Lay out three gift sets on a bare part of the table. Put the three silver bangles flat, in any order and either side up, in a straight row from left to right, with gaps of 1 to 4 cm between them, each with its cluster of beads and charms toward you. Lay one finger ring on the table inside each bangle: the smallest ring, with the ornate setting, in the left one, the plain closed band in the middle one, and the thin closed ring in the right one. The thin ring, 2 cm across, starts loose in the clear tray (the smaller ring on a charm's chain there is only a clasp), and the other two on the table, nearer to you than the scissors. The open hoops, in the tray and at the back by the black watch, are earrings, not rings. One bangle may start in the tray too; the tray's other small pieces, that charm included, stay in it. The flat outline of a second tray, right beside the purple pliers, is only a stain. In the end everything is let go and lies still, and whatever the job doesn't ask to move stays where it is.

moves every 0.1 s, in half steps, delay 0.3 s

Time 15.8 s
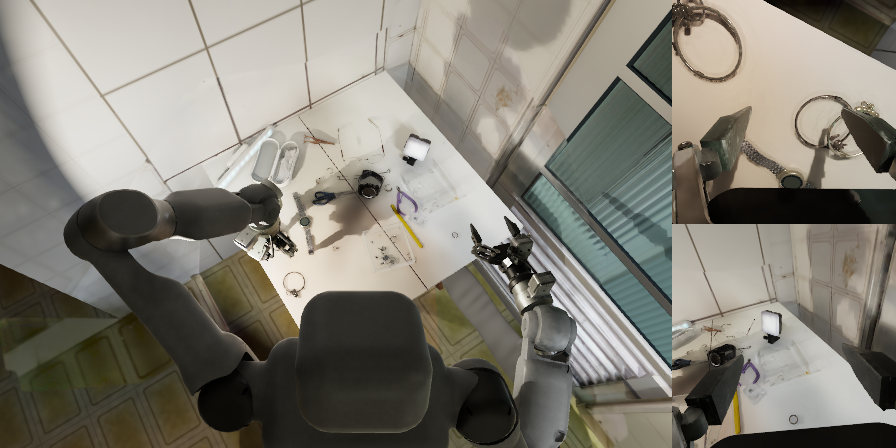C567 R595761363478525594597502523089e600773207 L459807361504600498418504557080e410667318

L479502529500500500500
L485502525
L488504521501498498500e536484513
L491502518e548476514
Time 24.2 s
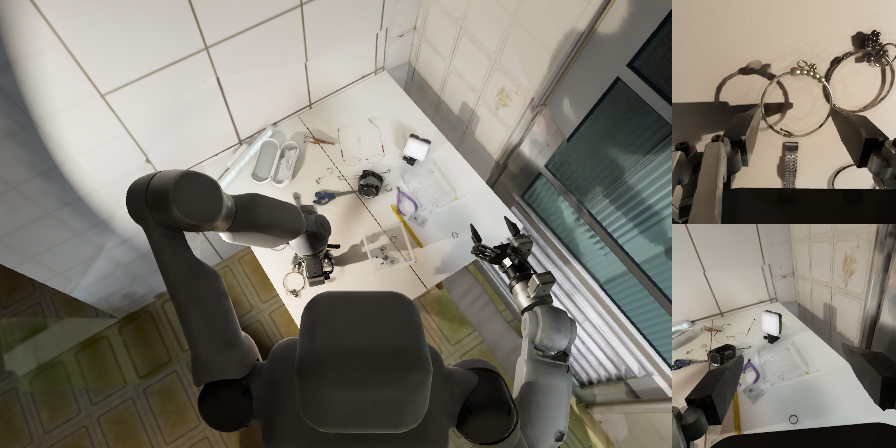C567 R595761363478525594597502523089e600773207 L488808341500600500403500475062e437659327

L513530483e486548527
L505534489e475556528
L504524493
L505512497
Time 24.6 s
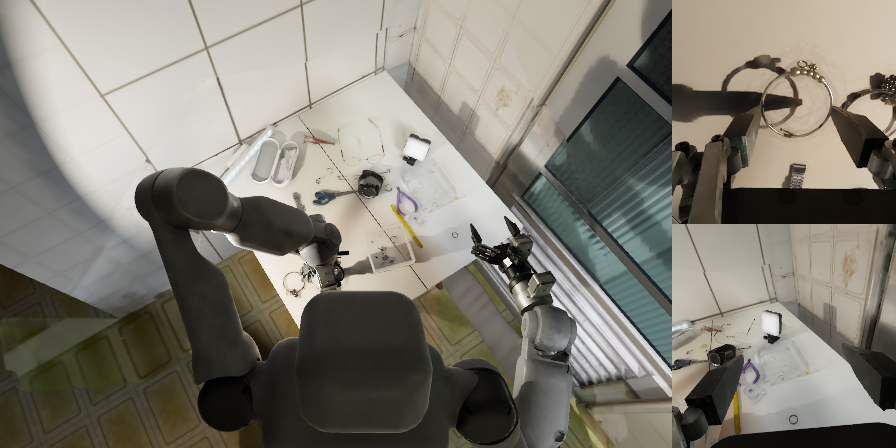C567 R595761363478525594597502523089e600773207 L491812338500600501404500473062e436664330

L502506501
L502506501498500499520e479526506
L502506501498500499520e475530507
L504502501500498500517
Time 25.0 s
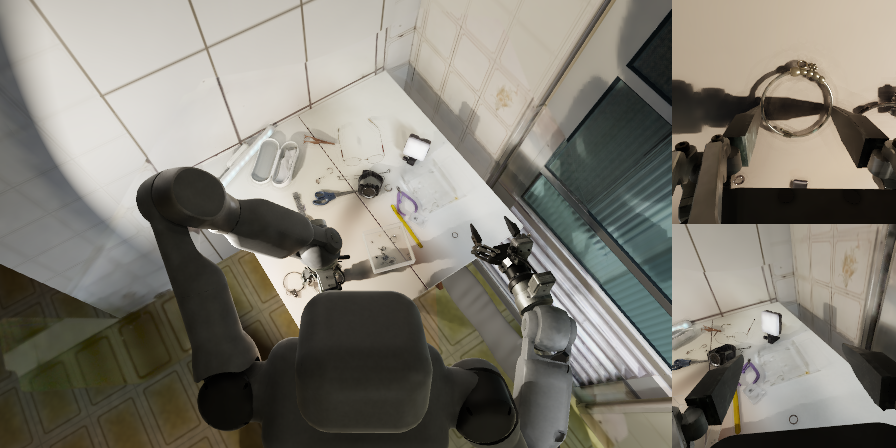C567 R595761363478525594597502523089e600773207 L492814337500600500404500472062e433670333

L502496499500500500506
L503480497
L501466496e475490486
L502474499e478498489
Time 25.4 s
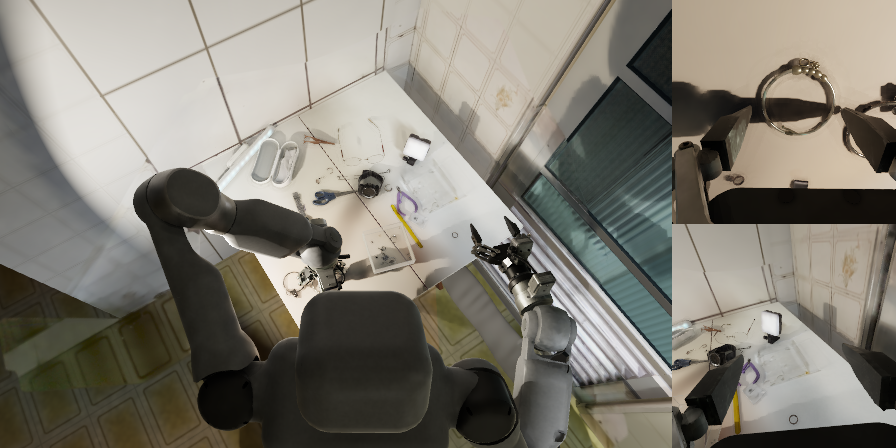C567 R595761363478525594597502523089e600773207 L492814337500600499404500472080e430672333

L504492499
hold
hold
hold
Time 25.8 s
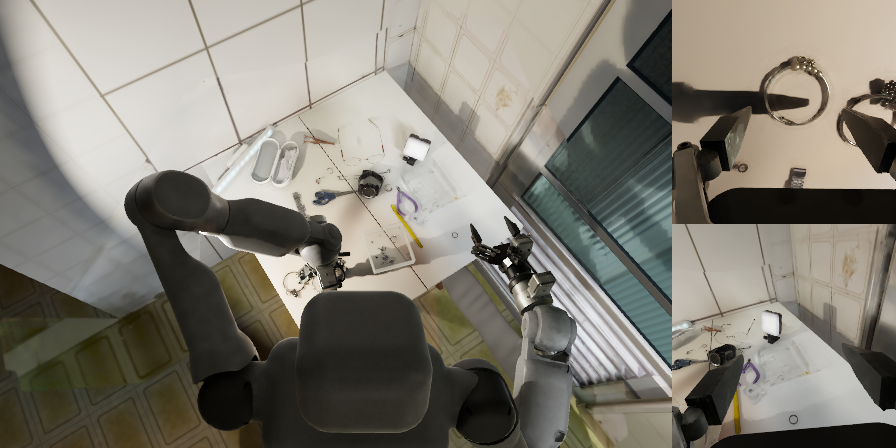C567 R595761363478525594597502523089e600773207 L492810337500600499404500472080e427671331

L486500513500492500500
L472498525500486500500
L455498541500480500500
L448496549500476500500
L453498547500478500500
L456496545500478500500
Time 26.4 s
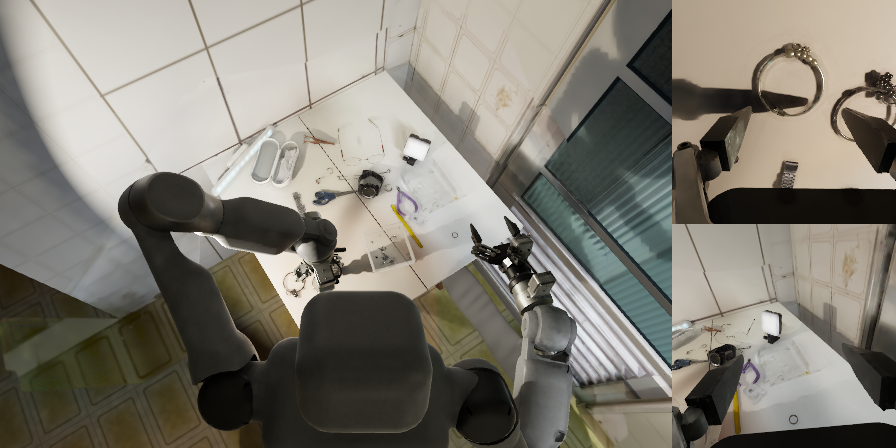C567 R595761363478525594597502523089e600773207 L487810341500600499406500465080e424671330

L451496548500476500500
L451496548502478501500
L451496548502478501500
L448496549500476500500
